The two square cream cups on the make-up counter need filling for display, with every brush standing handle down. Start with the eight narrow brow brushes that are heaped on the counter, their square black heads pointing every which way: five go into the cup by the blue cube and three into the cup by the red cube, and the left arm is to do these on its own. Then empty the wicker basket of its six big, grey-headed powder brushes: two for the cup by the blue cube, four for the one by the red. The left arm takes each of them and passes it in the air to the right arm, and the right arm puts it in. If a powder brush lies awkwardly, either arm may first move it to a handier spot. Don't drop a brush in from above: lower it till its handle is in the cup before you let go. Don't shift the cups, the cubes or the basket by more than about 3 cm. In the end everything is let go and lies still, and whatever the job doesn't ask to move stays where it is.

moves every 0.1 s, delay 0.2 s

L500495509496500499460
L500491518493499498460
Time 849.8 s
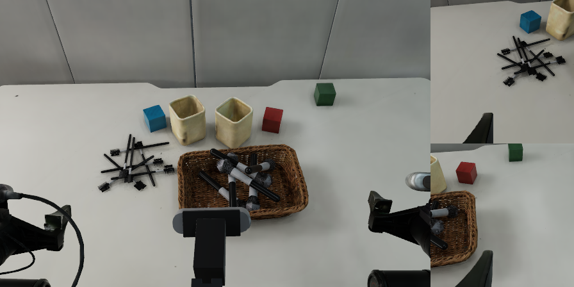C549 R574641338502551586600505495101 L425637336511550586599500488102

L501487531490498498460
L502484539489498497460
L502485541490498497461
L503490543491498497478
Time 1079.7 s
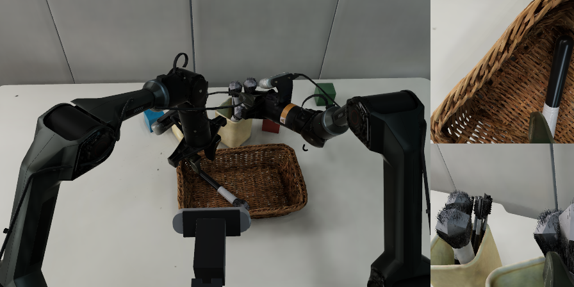C549 R514675441434522572575525562018 L489684394509599495568498573040

R503503502
R503500502
R503497502
R503496502
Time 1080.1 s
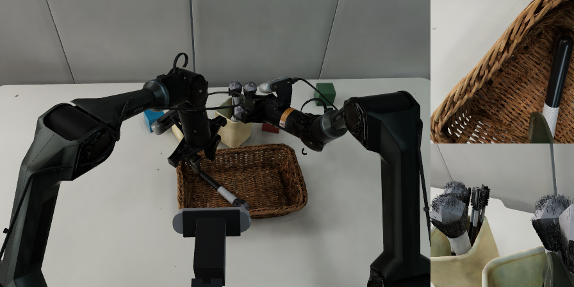C549 R514678440434522572575525562018 L489684394509599495568498573040

R503497502
R502498501
hold
hold
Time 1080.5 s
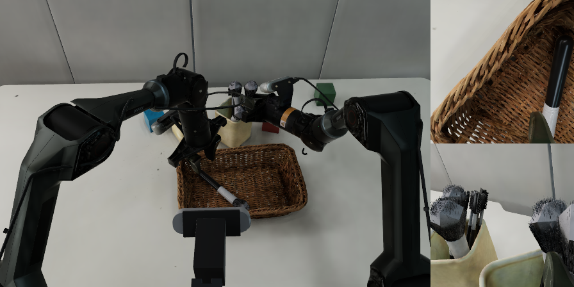C549 R515677441434520572575525561018 L489684394509599495568498573040

hold
R501500500500500499517
R501500499500500499517
R501499499500500500513
hold
R505492494
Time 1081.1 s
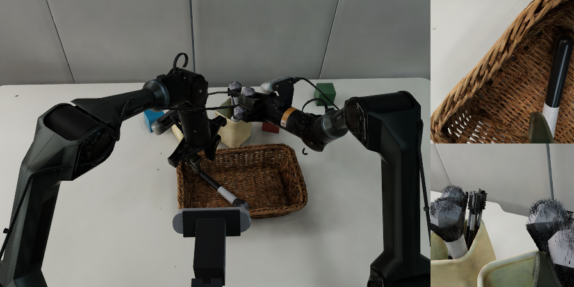C549 R515677441434520573575524561033 L489684394509599495568498573040

R510486488
R515479480499501498500 L504505500501501503500
R517474474499501497500 L508509499501502505500
R513478477499501497500 L509510499501502505500
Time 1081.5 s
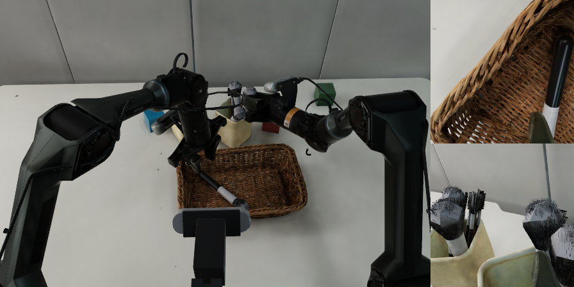C549 R518675439435521573576524560033 L489684394508600495568498573040

R513485473497503494517 L510510499501503505500
R513490467496505491517 L510511500501504506500
R514492463495506489509 L511512499501504507500
R513489463496506487500 L507508498501503505500
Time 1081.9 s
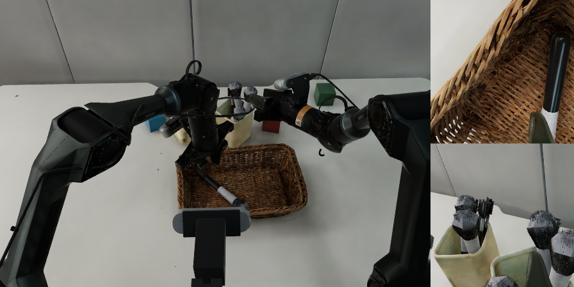C549 R523667431437523575578521559045 L493688394504600497570499571040

R510487462497506486500 L502503498500501503500
R509487462498506485500
R509486462498505486500 L498498500
R509485462497505486500 L498498500
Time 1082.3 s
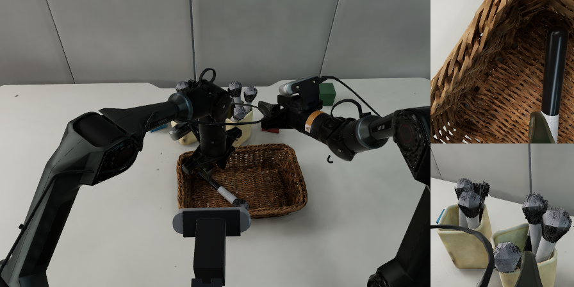C549 R528661418447532578584512552050 L495691394499600498572502569040

R509484463497504487500 L498498500
R508482463497503488500 L498498500
R508481463496502489500
R507481463495501490500
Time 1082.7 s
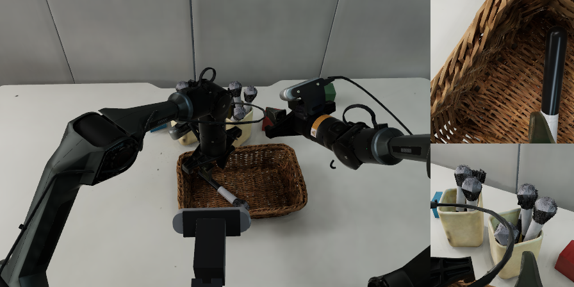C549 R532654407456539581588500548050 L495691394499600498572502569040

R506479464494500492500
R505478464492498494500
R505477466492498495500
R503474468491495497500
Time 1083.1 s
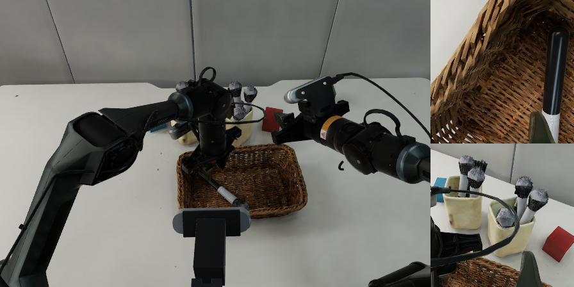C549 R535646395462546580588493546050 L495690394499600498572503569040

R500474471491493498500
R498477474492493499500
R499481479493495500500
R500488486495497500500
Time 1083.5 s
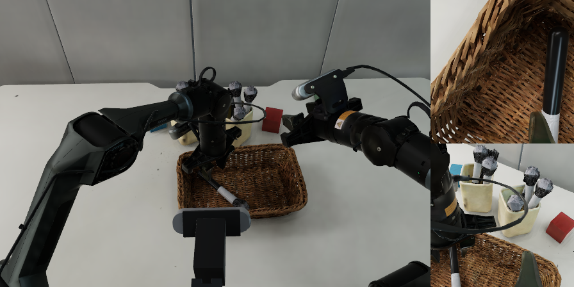C549 R536637385460553574586494551050 L495690394499600498572503569040

R500489489495497500500
R500490490496497500500
R500489490496497500500
R500490491497497500500
